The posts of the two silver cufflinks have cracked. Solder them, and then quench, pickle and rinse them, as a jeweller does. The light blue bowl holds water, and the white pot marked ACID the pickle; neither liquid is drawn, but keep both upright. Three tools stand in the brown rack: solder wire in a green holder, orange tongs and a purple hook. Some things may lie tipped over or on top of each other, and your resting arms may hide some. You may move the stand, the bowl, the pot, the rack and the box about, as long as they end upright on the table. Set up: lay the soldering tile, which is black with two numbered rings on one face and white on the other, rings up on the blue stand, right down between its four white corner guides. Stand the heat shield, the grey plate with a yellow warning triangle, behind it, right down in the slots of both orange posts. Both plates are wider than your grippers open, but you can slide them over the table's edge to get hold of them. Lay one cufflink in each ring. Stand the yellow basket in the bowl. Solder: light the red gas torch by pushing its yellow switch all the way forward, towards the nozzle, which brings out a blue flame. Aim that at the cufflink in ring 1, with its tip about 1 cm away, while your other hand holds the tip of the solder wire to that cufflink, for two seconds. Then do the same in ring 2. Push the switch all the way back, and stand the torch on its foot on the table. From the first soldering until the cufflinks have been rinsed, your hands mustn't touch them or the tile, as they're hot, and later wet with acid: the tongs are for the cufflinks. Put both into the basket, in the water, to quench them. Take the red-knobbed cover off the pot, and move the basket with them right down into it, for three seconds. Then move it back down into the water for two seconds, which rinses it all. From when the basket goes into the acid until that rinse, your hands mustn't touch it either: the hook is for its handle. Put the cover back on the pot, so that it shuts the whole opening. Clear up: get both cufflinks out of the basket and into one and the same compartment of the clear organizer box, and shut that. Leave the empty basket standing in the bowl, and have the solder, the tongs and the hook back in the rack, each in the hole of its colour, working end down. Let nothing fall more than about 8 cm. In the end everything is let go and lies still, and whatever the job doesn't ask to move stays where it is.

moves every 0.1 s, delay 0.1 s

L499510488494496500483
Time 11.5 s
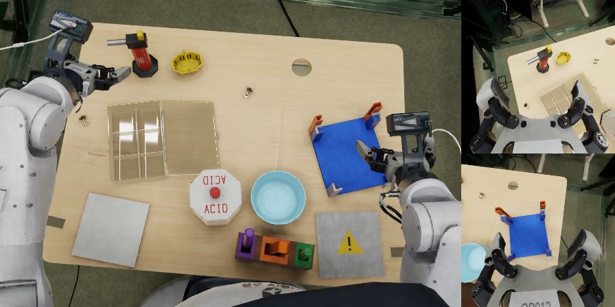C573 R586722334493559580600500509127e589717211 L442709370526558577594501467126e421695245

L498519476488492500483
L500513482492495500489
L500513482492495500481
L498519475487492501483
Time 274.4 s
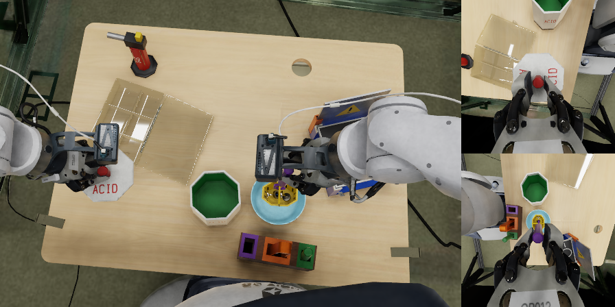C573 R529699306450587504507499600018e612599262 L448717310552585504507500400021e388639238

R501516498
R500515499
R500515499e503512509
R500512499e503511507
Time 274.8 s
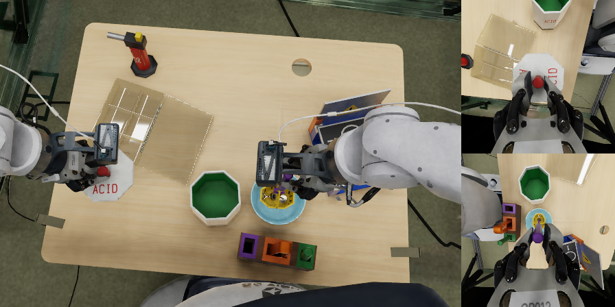C573 R530706306450587504507500600018e612603266 L448717310552585504507500400021e388639238

R499507500
R500505501
R500505501
R500506501
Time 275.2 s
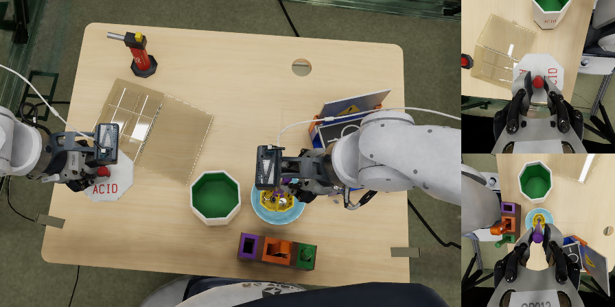C573 R530709305450587503507500600018e613605268 L448717310552585504507500400021e388639238

R500506501
R500506501
R501504501
R501502501
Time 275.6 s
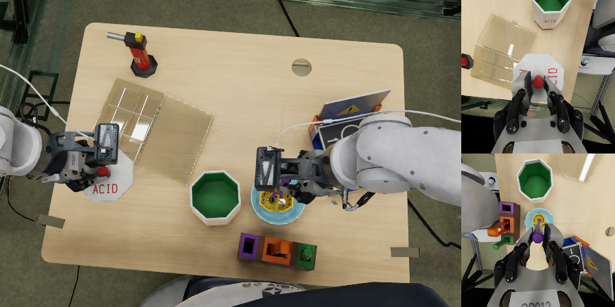C573 R530711305450587503507500600018e613607269 L448717310552585504507500400021e388639238

hold
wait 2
R496507501
R491514500
R486504498
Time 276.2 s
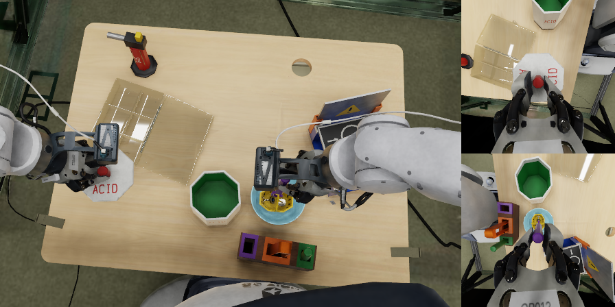C573 R529714306450587504507500600018e612607270 L448717310552585504507500400021e388639238

R483490500
R489475502
R496466502
R498465499501494500490
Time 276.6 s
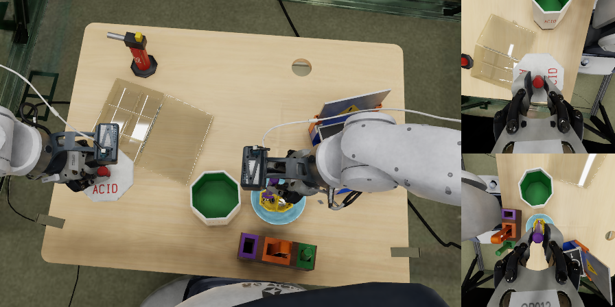C573 R524709305451587503507501600018e609606271 L448717310552585504507500400021e388639238

R497469495501490500490e509496490
R497482493501486500490e508505499
R494493490501482501490
R495501488500482500490
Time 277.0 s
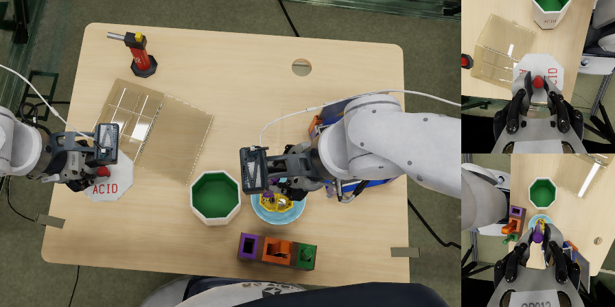C573 R523700302451587495490500599018e611604268 L448717310552585504507500400021e388639238

R494501488500482500490
R494501487500481501490
R494500487500481501490
R495501487499482500490
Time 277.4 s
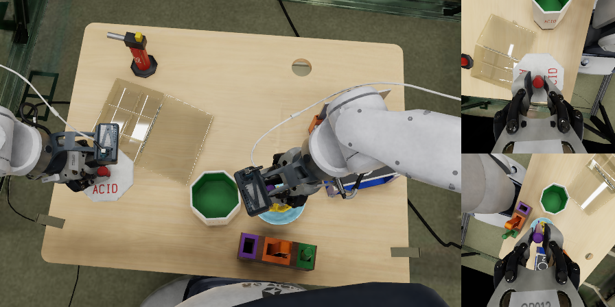C573 R522700297454587482463500593018e610608271 L448717310552585504507500400021e388639238

R494500487500482500490e497515512
R494501488500482500490e497516512
R493500487499482501490
R494500487499481501490
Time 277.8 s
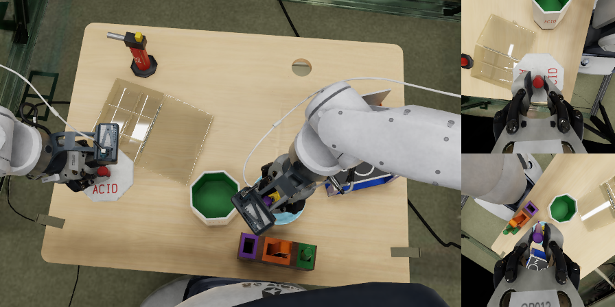C573 R520701291462587470439501579018e607611276 L448717310552585504507500400021e388639238

R494500487500481501490
R500502490501481498490
R499502490501482498490e465480496
R498501490501482499490
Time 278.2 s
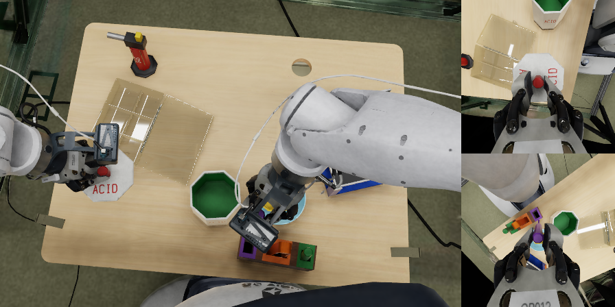C573 R518702285470586459419500559018e595606276 L448717310552585504507500400021e388639238

R497501490501482499490
R497500493500490500490e482493498
R497500493500491500490
R500500495501489499490
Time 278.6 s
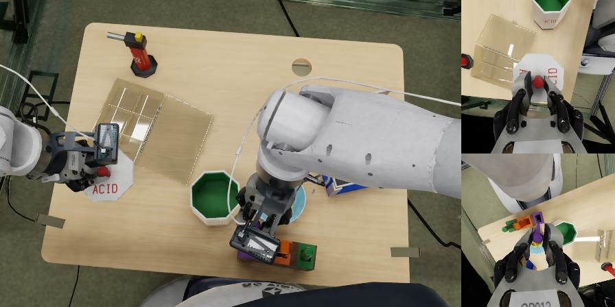C573 R517702281480587454409500540018e586603276 L448717310552585504507500400021e388639238

R496500492500489500490
R497500495500494500490e481490494
R498500496500494500490e477486491
R502500499501492499490
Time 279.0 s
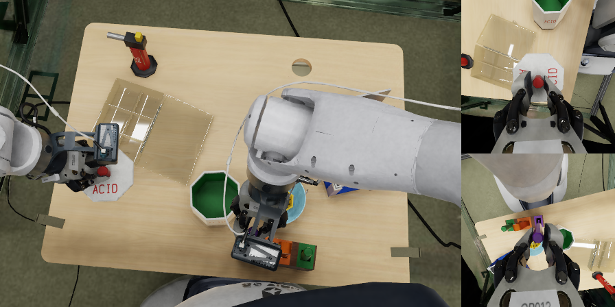C573 R516702278486586452404500528018e581602276 L448717310552585504507500400021e388639238

R499500496501492500490
R497500495500491500490e480492493
R497500495500494500490e476489489
R501501502
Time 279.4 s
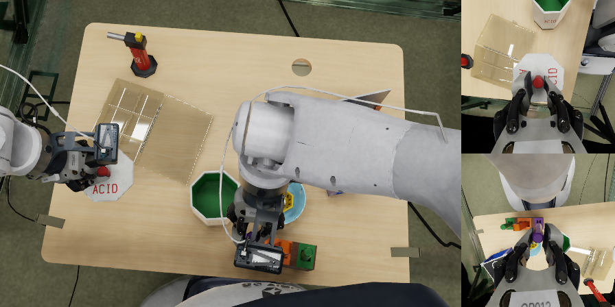C573 R515702275491586450401500516018e575600274 L448717310552585504507500400021e388639238

R502500502
hold
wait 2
R501507501
R501514501500501501490
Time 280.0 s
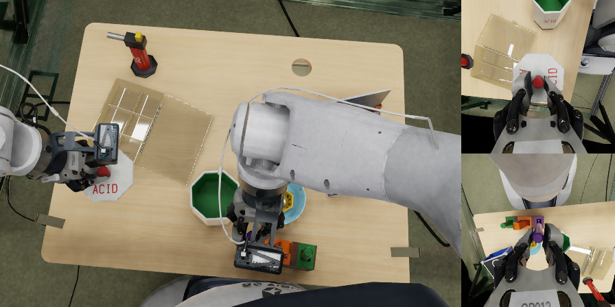C573 R516703276492587451401500516018e572599273 L448717310552585504507500400021e388639238

R501522499
R501526498e489510507
R501517498e489505503
R502515500
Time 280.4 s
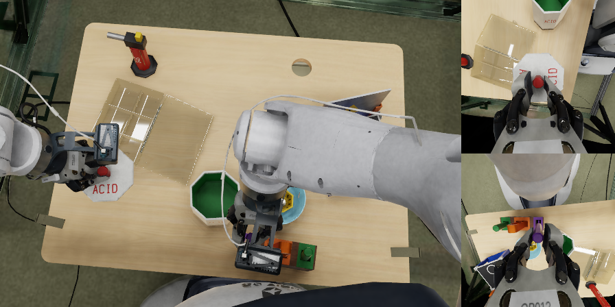C573 R516711276491587451401499517018e570602275 L448717310552585504507500400021e388639238

R500516501
R500517499
R500513499
R500510500
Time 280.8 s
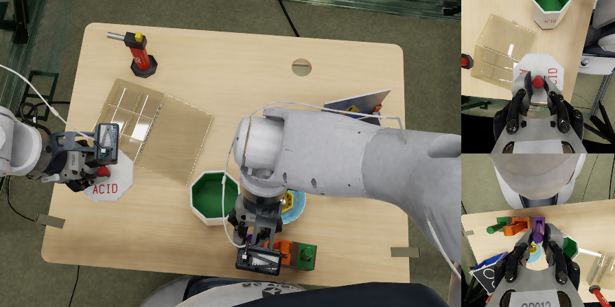C573 R516717276491587451401499517018e568605277 L448717310552585504507500400021e388639238

R500508500
R500507500
R499507500
R499507500
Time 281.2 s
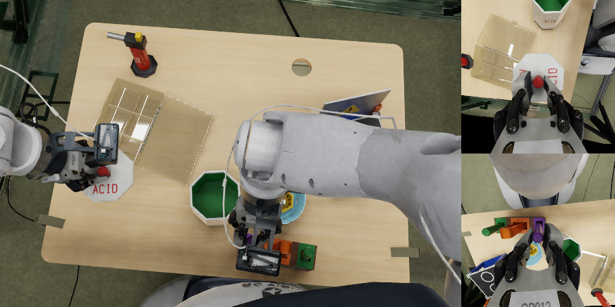C573 R516720276491587451401499517018e568607278 L448717310552585504507500400021e388639238

R500507500e504508506
R500506500e504507505
R500503500
hold
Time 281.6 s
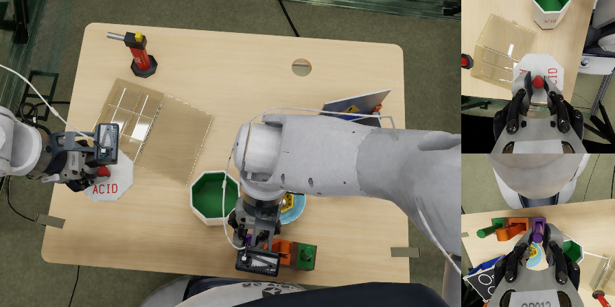C573 R516722276491587451401499517018e568609280 L448717310552585504507500400021e388639238

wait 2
R500500501500500500519
R500499501500500500519
R500499500500500500516
hold
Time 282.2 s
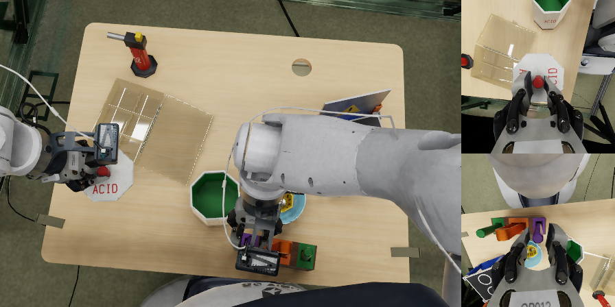C573 R516723276491587451401499517034e568609280 L448717310552585504507500400021e388639238

L515502498
L530504497
L538504495
R501487506 L537504495
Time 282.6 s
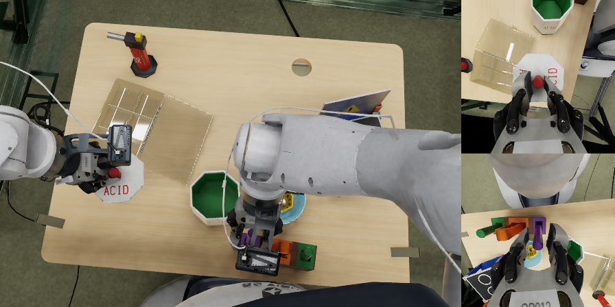C573 R516723276491587451401499517036e569609280 L455718309551586504508500400021e388642240

R502475512 L537504495
R501471517 L537504495
R510479514 L537504495
R520485511 L538504495
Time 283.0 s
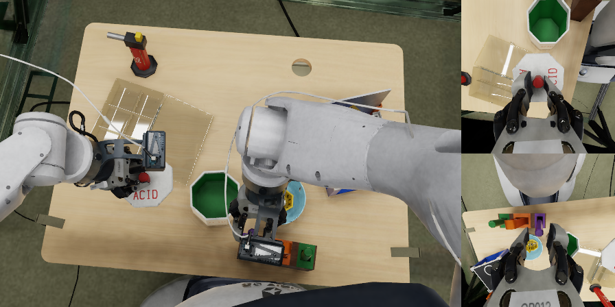C573 R518714280491587451401500516036e571605278 L469720308551586504508500400021e390649245

R524489509 L538504494
R529496505 L536504495
R534503501 L536504495
R537506499e517494495 L536504495
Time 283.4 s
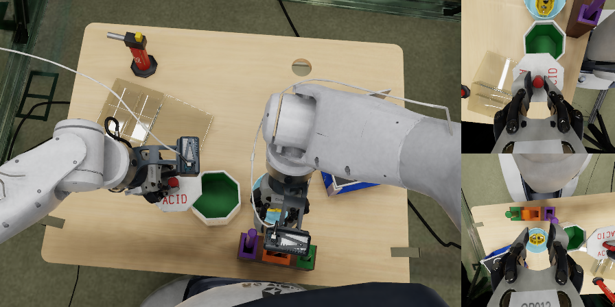C573 R528711283491587452401499516036e577602276 L483723306551586504508500400021e394657250

R523503499e508495496 L524502496
R524503500 L523502496
R531505500 L529504497
R537506500 L536504495
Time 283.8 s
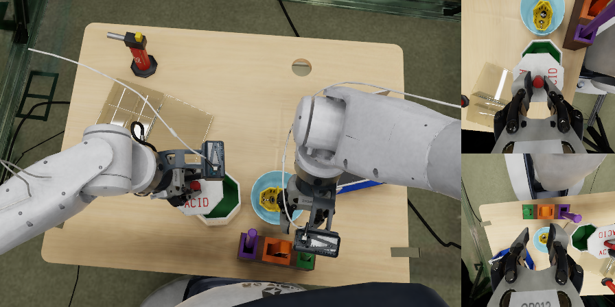C573 R540713283491587452401499516036e583600274 L494724305552586504508500400021e398663255

R523503499 L523502497
R523503499 L509500499
R531504499
R537505500e526503496
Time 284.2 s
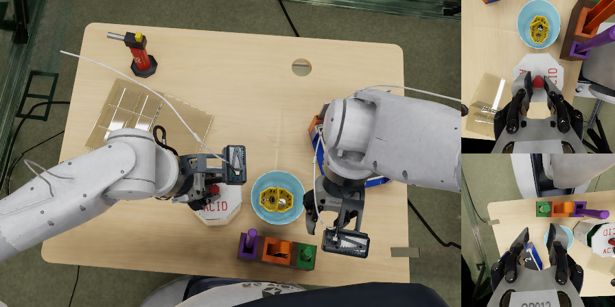C573 R551714283491587452401499516036e589600273 L502725304552585504507500400021e403668259

R523503500e519503498
R521504499
R530506498
R537506499
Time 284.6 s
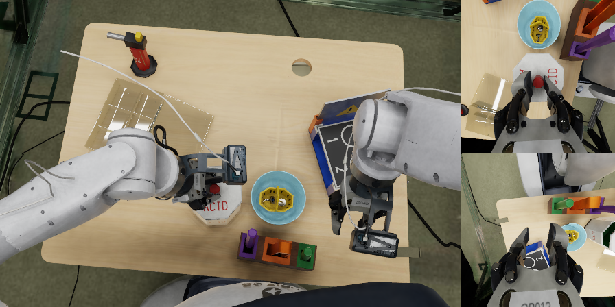C573 R563716284491587452401499516036e597600272 L502725304552585504507500400021e403668259

R523503499
R523503499
R530504499
R534505500
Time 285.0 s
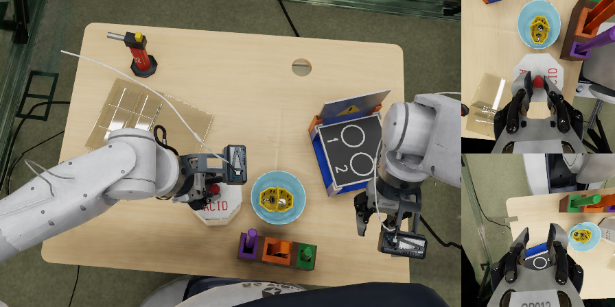C573 R574718283491587451401499516036e602601270 L502725304552585504507500400021e403668259

R523503501
R519503501
R519503501
R518502501
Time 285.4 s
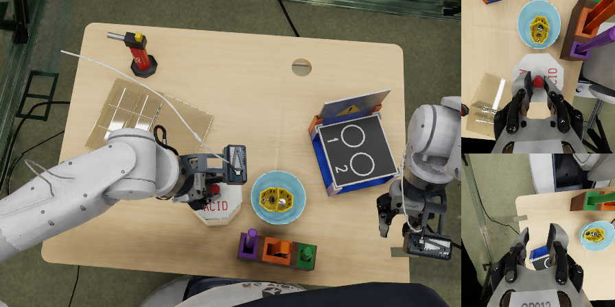C573 R584720283491587451401499516036e606602269 L502725304552585504507500400021e403668259

R514501501e510503497
R511501501e509503497
R509501500
R508501500
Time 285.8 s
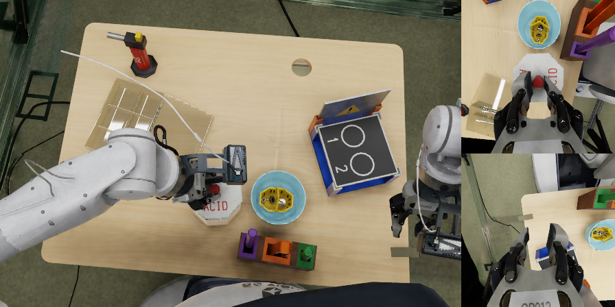C573 R589720283491587451401499516036e610603268 L502725304552585504507500400021e403668259

R507501501
R507501501
R507501500
R506501500
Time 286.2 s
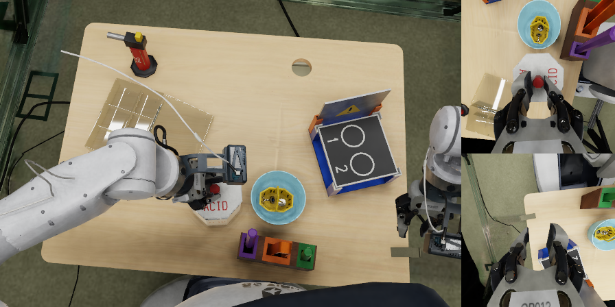C573 R592721284491587451401499516036e611603267 L502725304552585504507500400021e403668259

R503500500
hold
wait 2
L500506500
L500510500
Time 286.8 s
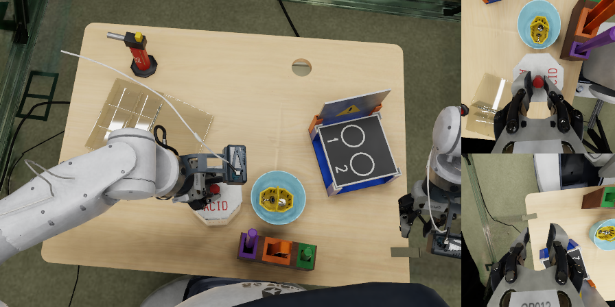C573 R593721284491587451401499517036e611603267 L502725304552585504507500400021e403668259

L500511497
L500510497
L500508498
L500508498
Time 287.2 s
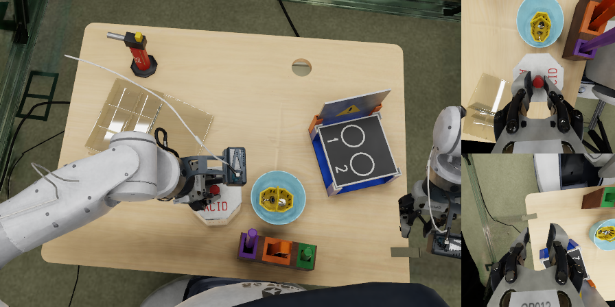C573 R593721283491587451401499517036e611603267 L502729305552585504508501400021e403670259

L501508498
L500508498
L500505498
L500502498
